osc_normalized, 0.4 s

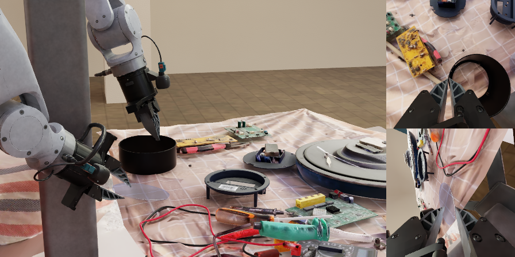R 90 -90 29, 66 38 -64, -56 -32 -77, 21. L 176 154 47, 33 -10 -94, -40 -91 -5, 3. Camera 40 -1045 431, 17 94 -29, 98 -18 0

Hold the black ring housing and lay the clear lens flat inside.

[-0.001, -0.002, 0.002, 0.000, 0.000, 0.000, 1.00, 0.000, 0.000, 0.000, 0.000, 0.000, 0.000, 1.00]
